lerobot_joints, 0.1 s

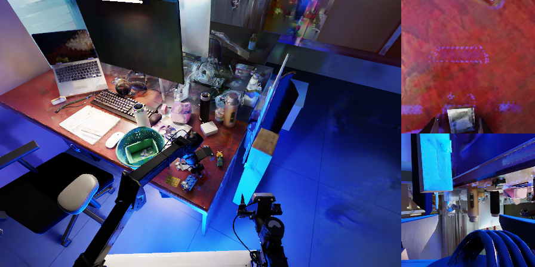R joints -3 3 0 -11 -3 1, 238 -301 88, 96 1 -27, 0 100 4, 88. L joints -39 150 141 -64 9 28, 423 -78 13, 11 -30 -95, -93 -36 1, 31. Camera -58 -69 839, 65 -3 -76, -3 -100 1
{"right_j1.pos": -2.6, "right_j2.pos": 2.7, "right_j3.pos": 0.0, "right_j4.pos": -10.8, "right_j5.pos": -3.1, "right_j6.pos": 1.1, "right_grip.pos": 100, "left_j1.pos": -38.6, "left_j2.pos": 149.7, "left_j3.pos": 140.6, "left_j4.pos": -64.2, "left_j5.pos": 8.5, "left_j6.pos": 28.5, "left_grip.pos": 35}

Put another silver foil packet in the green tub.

{"right_j1.pos": -2.6, "right_j2.pos": 2.7, "right_j3.pos": 0.0, "right_j4.pos": -10.8, "right_j5.pos": -3.1, "right_j6.pos": 1.1, "right_grip.pos": 100, "left_j1.pos": -38.7, "left_j2.pos": 148.7, "left_j3.pos": 137.0, "left_j4.pos": -61.9, "left_j5.pos": 8.5, "left_j6.pos": 28.4, "left_grip.pos": 33}
